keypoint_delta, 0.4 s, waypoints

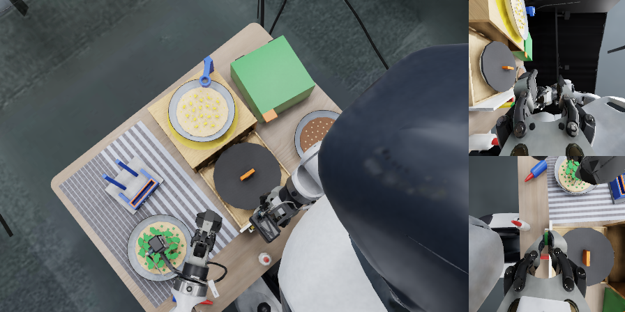R 64 990 37, -55 71 -44, -62 1 78, 6. L -56 917 49, 25 0 97, 0 -100 0, 35. Camera 1134, 0 98 20, 100 0 0

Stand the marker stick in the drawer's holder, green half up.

R489499492507513513515513503 L500500500500495500500504500
